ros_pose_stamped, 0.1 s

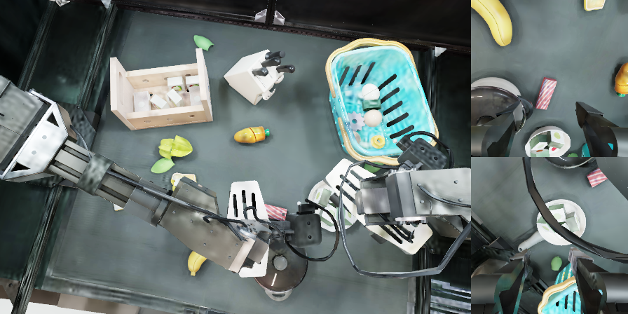R -61 -202 195, 3 -16 -99, 59 80 -11, 43. L -98 -22 125, 22 -10 -97, 95 25 19, 63. Camera -128 -4 720, 24 4 -97, 17 -99 0
right_pose: {position: {x: -0.0614, y: -0.2020, z: 0.1950}, orientation: {x: 0.310, y: 0.947, z: -0.071, w: 0.040}}
right_gripper: {position: 0.0430}
left_pose: {position: {x: -0.0976, y: -0.0224, z: 0.1246}, orientation: {x: 0.613, y: 0.781, z: 0.030, w: 0.117}}
left_gripper: {position: 0.0628}

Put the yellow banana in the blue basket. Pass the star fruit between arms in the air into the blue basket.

right_pose: {position: {x: -0.0613, y: -0.2020, z: 0.1948}, orientation: {x: 0.310, y: 0.947, z: -0.071, w: 0.040}}
right_gripper: {position: 0.0448}
left_pose: {position: {x: -0.0449, y: 0.0367, z: 0.1178}, orientation: {x: 0.664, y: 0.741, z: 0.087, w: 0.044}}
left_gripper: {position: 0.0630}
